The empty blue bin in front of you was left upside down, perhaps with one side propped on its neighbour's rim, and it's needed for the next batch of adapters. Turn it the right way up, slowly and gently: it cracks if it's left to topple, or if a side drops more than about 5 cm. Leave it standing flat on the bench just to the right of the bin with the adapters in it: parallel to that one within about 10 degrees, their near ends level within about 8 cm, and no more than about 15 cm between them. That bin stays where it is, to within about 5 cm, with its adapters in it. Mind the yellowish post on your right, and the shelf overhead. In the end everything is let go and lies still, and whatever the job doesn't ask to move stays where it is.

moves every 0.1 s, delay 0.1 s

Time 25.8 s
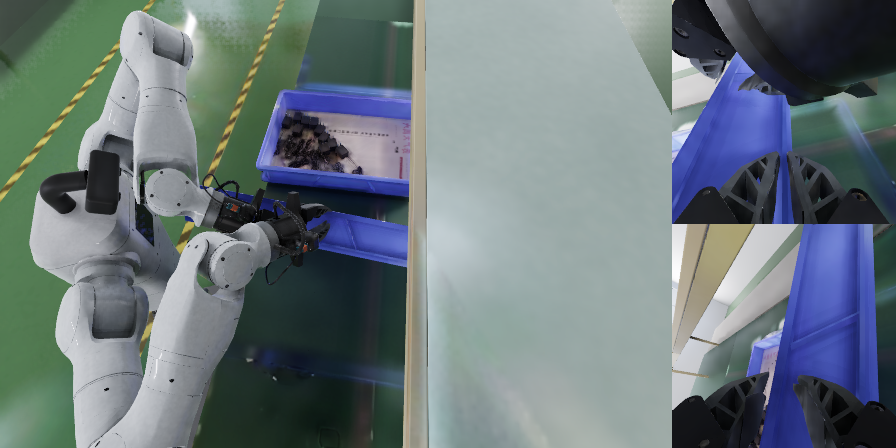C560 R496658349565547559501578437027e432642236 L478669341585552493477525406005e408607418

R503504503 L501503503
R503503503 L501503503
R503503503 L501503503
R503503503 L501503503
R502504503 L501503503
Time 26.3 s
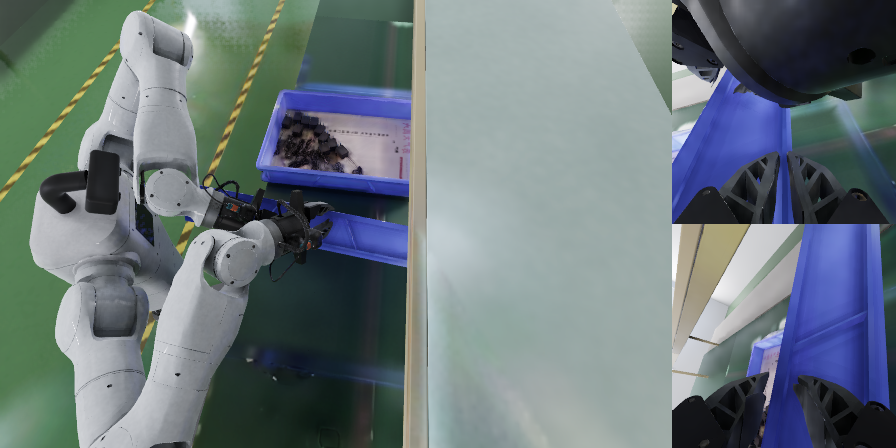C560 R497659351565547559501578437027e433641237 L478669341585552493477525406005e408607418

R503503503 L501503503
R503503503 L501503503
R502503503 L501503503
R501504503500500500474 L501503503
R501504503500500500474 L501503503
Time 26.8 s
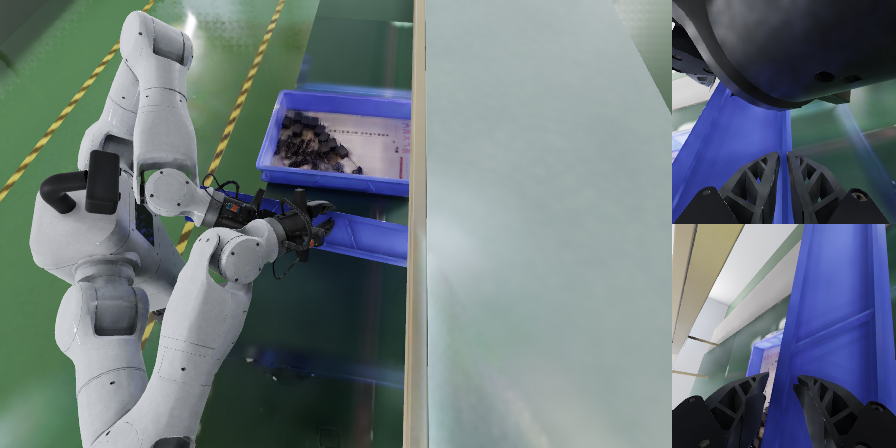C560 R498661352566547559501578437021e435640238 L478668341585552493477525406005e408607419

R501504502500499500486 L501504502
R501504502500499500485 L501504502
R501504501499500500485 L500504502
R500504500 L500504501
R500504500 L500504501
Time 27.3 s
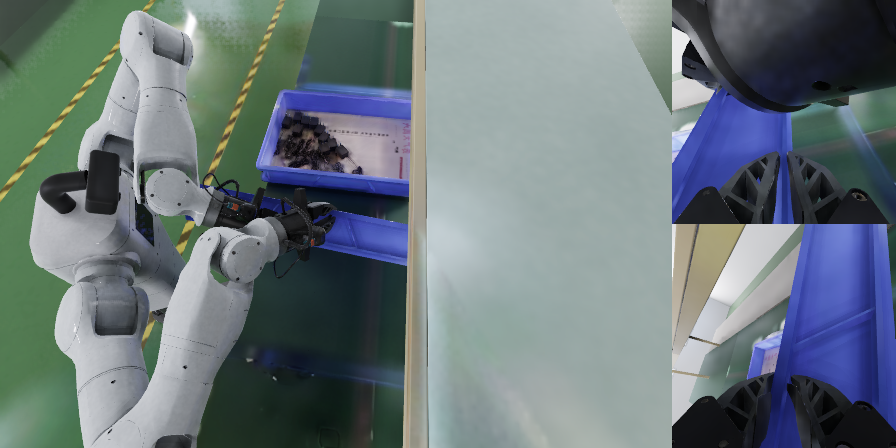C560 R498660353566546559501578438016e435640239 L478668342585552494478525406005e408607419

R500504500 L500504501
R500504500 L500504501
R500504500 L500504501
R500504500 L500504501
R500504500 L500504501
R500504500 L500504501
R500504500 L500504501501500501524
R500504500 L500504500501500501524
R500504499 L500504500500500501516
R500504499 L499502500
R500504500
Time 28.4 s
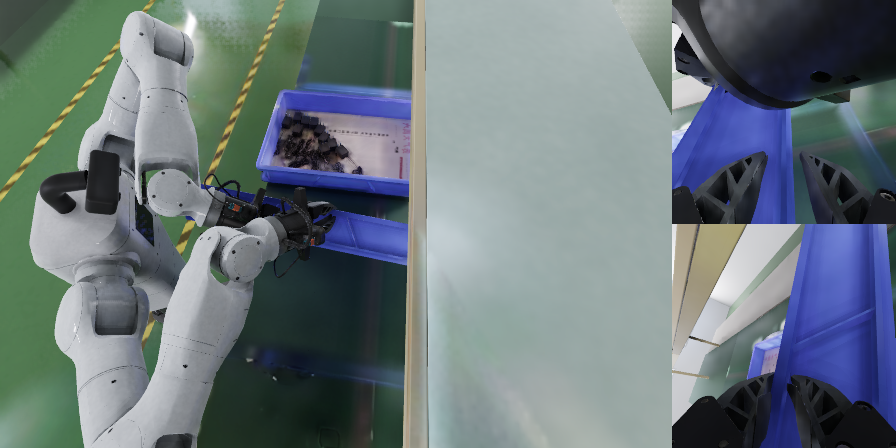C560 R498660353566546559501578438016e435639239 L478669342585552494478526406027e408607418

R500504500
R500504499
R500504499 L498495498
R500504499 L497489496
R500504499 L497484495
R500504499 L498487497
R500504499 L498487497
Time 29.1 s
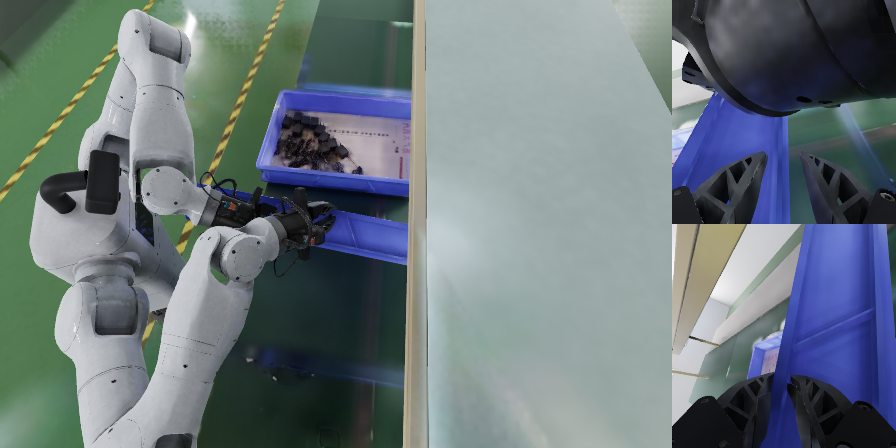C560 R498660353566546559501578438016e435639239 L477666341584553494477525406027e408606418

R500504499e499500500 L499492499e501501501
R500504499e499500500 L500495499e507508503
R500504500 L499493498
R500504500e500500500 L499494498e504504501
R500504499e500500500 L500495499e507507503
